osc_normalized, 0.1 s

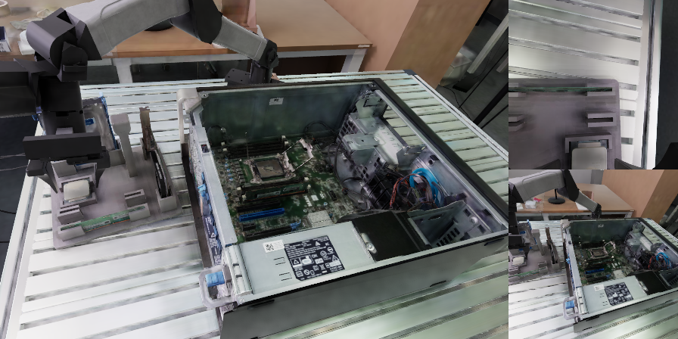R 523 -203 40, 41 20 -89, 66 -74 14, 62. Camera 799 167 512, -68 -12 -72, -29 95 12

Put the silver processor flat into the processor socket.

[-0.002, 0.001, -0.006, 0.000, 0.000, 0.000, -0.67]
